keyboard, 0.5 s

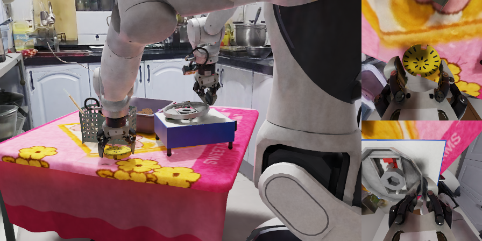R 88 253 1090, 5 97 23, 95 -11 29, 3. L -194 374 946, -7 95 30, 98 1 19, 88. Camera 395, 0 28 96, 100 0 0

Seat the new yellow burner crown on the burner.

R> d1 f16 k2 j5 x3 L> x41
